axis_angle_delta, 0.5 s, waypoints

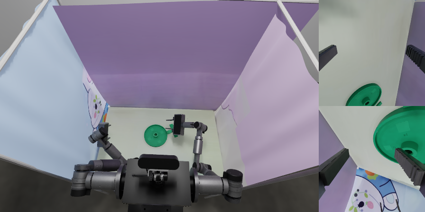R 498 -68 113, 32 64 -70, -93 5 -37, 61. L 393 380 167, 51 -4 -86, 86 -3 52, 92. Camera -113 4 1416, 52 0 -86, 3 -100 2

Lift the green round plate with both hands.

right position: -4.8 2.9 -5.2; rotation: -0.55 -0.08 0.83 44.6; gripper: 6.2
left rotation: -0.19 0.93 -0.31 0.1
